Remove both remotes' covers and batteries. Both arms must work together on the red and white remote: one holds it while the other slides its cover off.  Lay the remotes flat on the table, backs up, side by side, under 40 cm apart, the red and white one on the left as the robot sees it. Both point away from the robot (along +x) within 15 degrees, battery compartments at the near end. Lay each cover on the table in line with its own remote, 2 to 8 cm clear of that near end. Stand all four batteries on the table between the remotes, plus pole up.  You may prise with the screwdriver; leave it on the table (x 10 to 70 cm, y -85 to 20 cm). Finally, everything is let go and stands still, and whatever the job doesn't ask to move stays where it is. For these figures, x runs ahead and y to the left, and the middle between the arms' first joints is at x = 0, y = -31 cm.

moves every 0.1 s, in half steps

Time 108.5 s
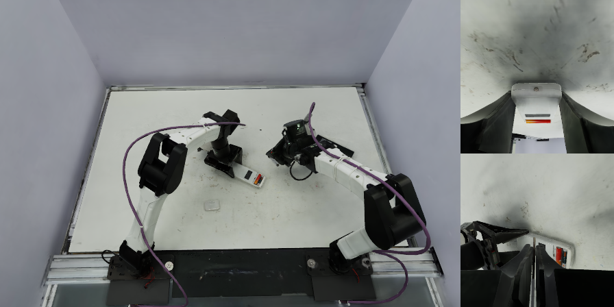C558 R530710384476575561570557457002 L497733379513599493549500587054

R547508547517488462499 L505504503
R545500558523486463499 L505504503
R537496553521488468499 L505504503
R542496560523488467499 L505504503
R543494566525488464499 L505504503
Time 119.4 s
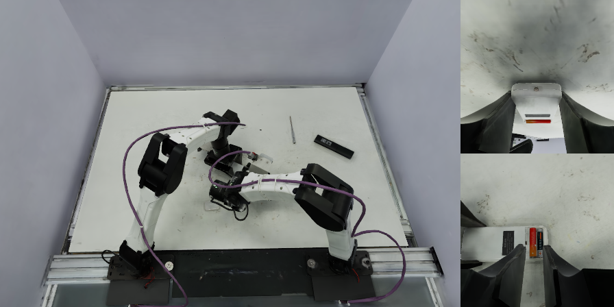C558 R519719366543544579586506450019 L497733379513599493549500587054

R493514508507500499500 L505504503
R496514507506500497500 L505504503
R496514507506500497500 L505504503
R497514505506500497500 L505504503
R496508502 L505504503
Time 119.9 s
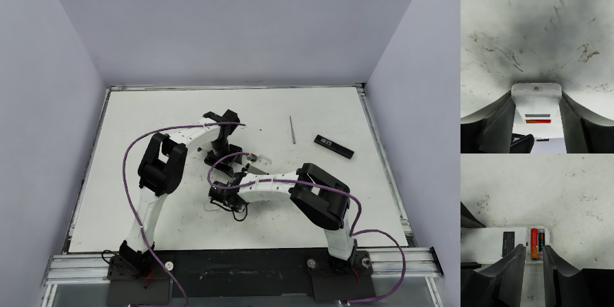C558 R518721366543542580586506450019 L497733379513599493549500587054

R496502502 L505504503
R497498501 L505504503
L505504503
L505504503
L505504503
L505504503
R502506501 L505504503
R502512504 L505504503
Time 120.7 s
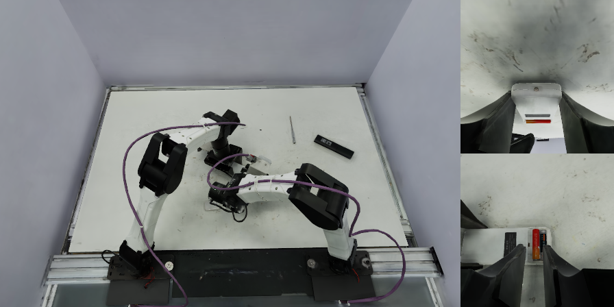C558 R518721367543540581586507450019 L497733379513599493549500587054

R502514504497498501500 L505502503
R503516506 L505504503
R504518509 L505504503
R505516512 L505502503
R506510510 L505504503
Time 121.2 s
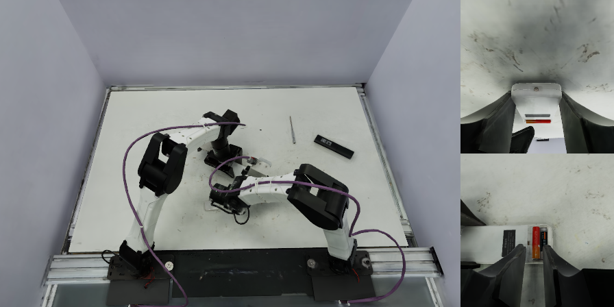C558 R518723367541540582587509452019 L497733379513599493549500587054

R507508508 L505504503
R505504507 L505504503
R508504507 L505504503
R508504507 L505504503
R508504507 L505504503
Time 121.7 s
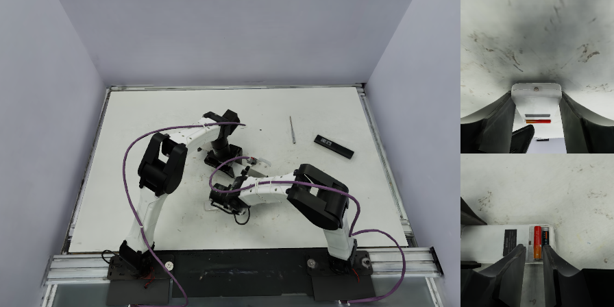C558 R518724367541540582587509452019 L497733379513599493549500587054

R509504505 L505504503
R505504503 L505504503
L505504503
L505504503
L505504503
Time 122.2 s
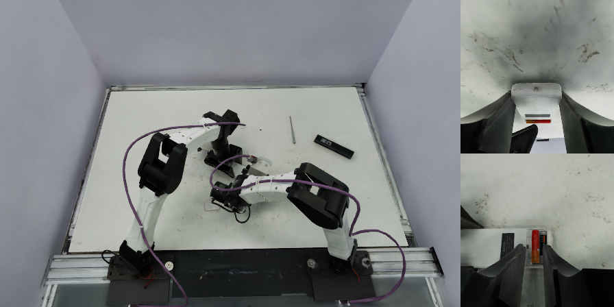C558 R519724368542541581587507451019 L497733379513599493549500587054

L505504503
L505504503
R498506499 L505504503
R498508499 L505504503
R498512499 L505504503
R499514497 L505504503
R499516497 L505504503
R501516498 L505504503
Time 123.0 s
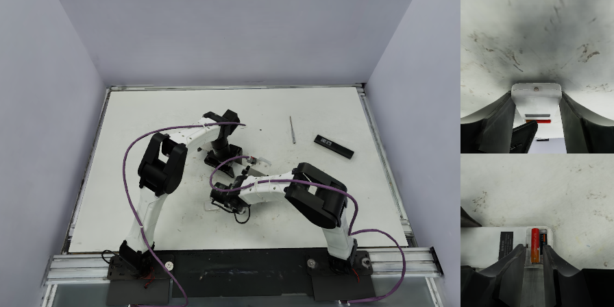C558 R518726368542541581587507451019 L497733379513599493549500587054

R501512498 L505504503
R501508498 L505504503
R499508497 L505504503
R499508497 L505504503
R499508497 L505504503
R501508498 L505504503
R501508498 L505504503
R499508497 L505504503
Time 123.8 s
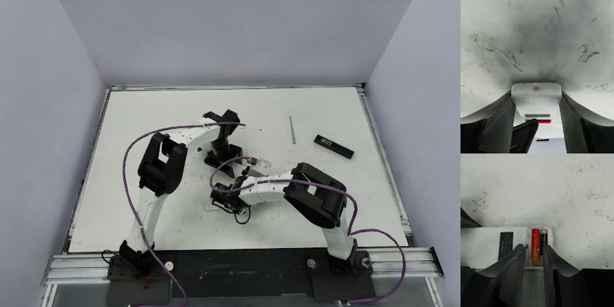C558 R519726368542540582587507452019 L497733379513599493549500587054

R499508497 L505504503
R499506497 L505504503
R499506497 L505504503
R499506497 L505504503
R499506497 L505504503
R499506497497500501495 L505502503
R499506497497498501495 L505504503
R500506496497498501491 L505504503
R503506495498500499493 L505504503
